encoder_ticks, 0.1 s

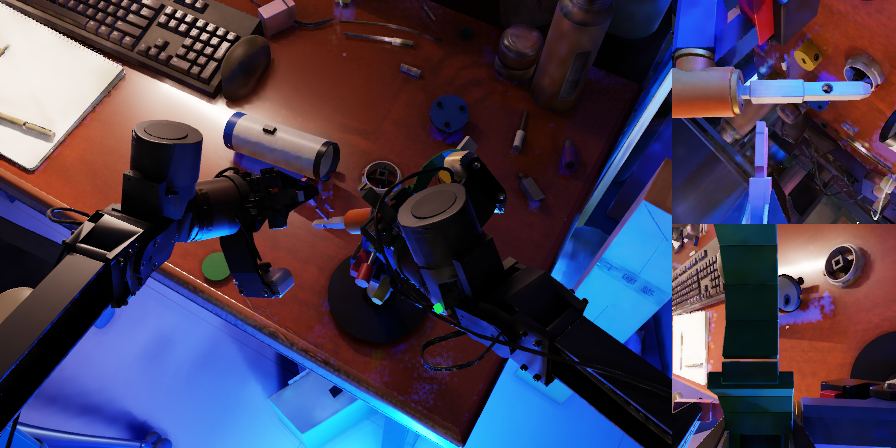R joints 41 89 75 -22 13 73, 378 -29 205, 72 35 -60, -31 -61 -73, 28. L joints -20 94 73 -14 33 150, 412 58 203, 46 -74 -50, 32 66 -68, 8. Camera 2 -4 879, 48 4 -88, 2 -100 -3
2517,3066,2897,1802,2193,2884,28,1826,3112,2883,1884,2421,3758,8

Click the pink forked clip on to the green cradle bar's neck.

2517,3068,2898,1801,2183,2886,0,1823,3111,2885,1898,2422,3751,0
